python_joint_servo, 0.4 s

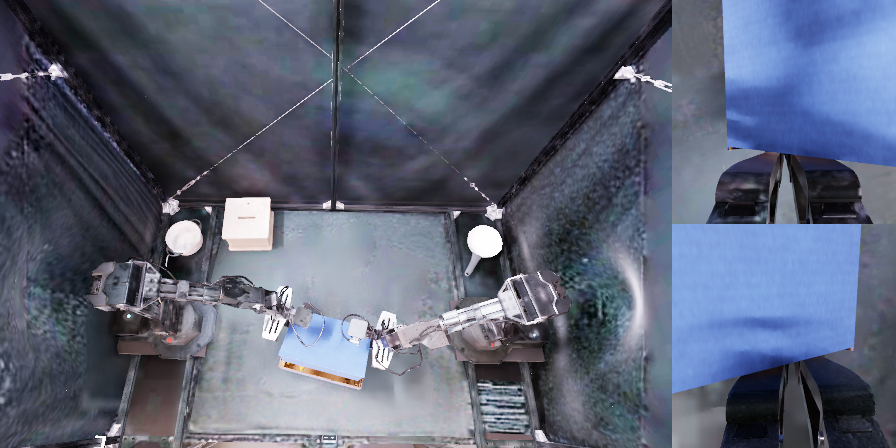R joints 13 -4 36 -13 41 36, -54 -122 78, 8 30 -95, 97 -23 0, 0. L joints 5 -5 40 -10 38 26, 6 130 77, -9 -30 -95, -97 25 1, 0. Camera -224 7 1250, 43 -1 -90, 1 -100 2
right.servo_j([0.222, -0.063, 0.632, -0.233, 0.707, 0.622])
right.gripper.move(0.000)
left.servo_j([0.080, -0.093, 0.706, -0.183, 0.658, 0.447])
left.gripper.move(0.000)

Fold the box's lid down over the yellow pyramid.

right.servo_j([0.321, -0.193, 0.693, -0.324, 0.749, 0.749])
left.servo_j([0.040, -0.268, 0.664, -0.098, 0.897, 0.338])
